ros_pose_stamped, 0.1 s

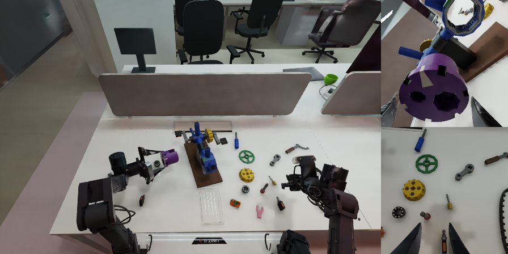R 222 -332 219, 70 7 -71, 10 -100 0, 29. L 345 203 153, 43 -89 -14, -59 -16 -79, 77. Camera -120 72 890, 67 0 -74, -1 -100 0
right_pose: {position: {x: 0.2216, y: -0.3324, z: 0.2194}, orientation: {x: -0.924, y: -0.045, z: -0.380, w: 0.019}}
right_gripper: {position: 0.0293}
left_pose: {position: {x: 0.3453, y: 0.2027, z: 0.1532}, orientation: {x: 0.393, y: -0.644, z: 0.653, w: 0.062}}
left_gripper: {position: 0.0770}

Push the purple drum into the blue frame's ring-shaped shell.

right_pose: {position: {x: 0.2217, y: -0.3324, z: 0.2194}, orientation: {x: -0.924, y: -0.044, z: -0.380, w: 0.019}}
right_gripper: {position: 0.0299}
left_pose: {position: {x: 0.3302, y: 0.1892, z: 0.1544}, orientation: {x: 0.283, y: -0.671, z: 0.685, w: 0.025}}
left_gripper: {position: 0.0365}
